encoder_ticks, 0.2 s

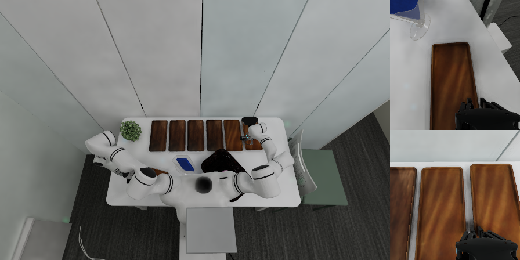R joints 28 96 -105 -69 -140 -70 197, 398 -312 25, 26 0 -97, 0 -100 0, 6. L joints -51 -62 53 -69 140 45 15, 126 403 39, -12 -32 -94, -94 35 0, 17. Camera -186 23 1305, 46 1 -89, -1 -100 -2
2371,3146,851,1265,451,1253,4295,6,1468,1345,2655,1258,3644,2561,2223,17

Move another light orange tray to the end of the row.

2370,3153,848,1281,448,1268,4289,0,1502,1343,2634,1250,3616,2540,2229,18
